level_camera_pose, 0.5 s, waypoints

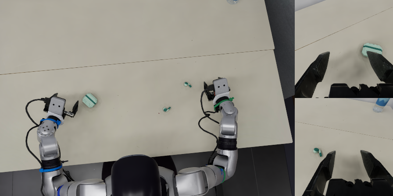R 259 1031 288, -19 53 83, 96 -9 27, 52. L -308 1021 214, 21 54 81, 93 14 -33, 78. Camera 1089, 0 98 21, 100 0 0
R565758322481553583596491527052 L423755304521554581593514467078

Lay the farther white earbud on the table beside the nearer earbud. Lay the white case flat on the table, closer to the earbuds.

R543760320454571554577502564052 L440759303547571553575499434076
